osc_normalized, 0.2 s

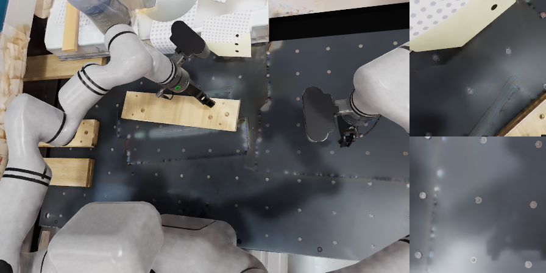R 303 -341 67, 0 0 -100, 99 11 0, 62. L 403 7 63, 9 -14 -99, -71 -70 3, 62. Camera 150 -192 751, 18 26 -95, 5 -96 -26

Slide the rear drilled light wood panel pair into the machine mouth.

[0.000, 0.000, 0.000, 0.000, 0.000, 0.000, -1.00, -0.048, -0.104, 0.000, -0.023, -0.015, -0.215, -1.00]
